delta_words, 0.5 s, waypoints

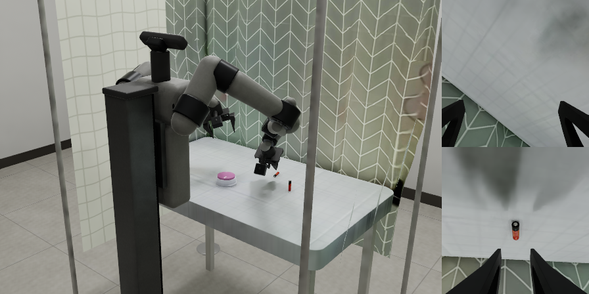R 210 764 1863, 25 85 46, -88 0 48, 28. L 10 655 1974, 30 95 11, -96 30 2, 89. Camera 824, 0 34 94, 100 0 0

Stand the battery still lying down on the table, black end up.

R right 14 down 44 away 28 ccw 1 open 1 L right 1 near 1 tipaway 0
